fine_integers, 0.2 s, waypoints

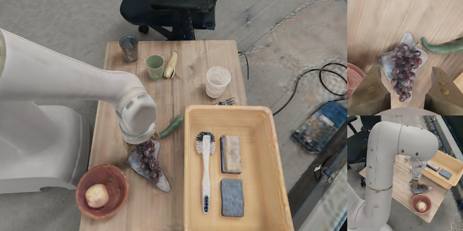R 468 -150 82, -1 -1 -100, 90 43 -1, 107. Camera 549 -411 784, 3 45 -89, 100 -6 1
46829,-15012,8208,-16793,-26494,146,10659

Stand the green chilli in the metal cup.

47630,-14323,10458,-15513,-27566,-129,10667
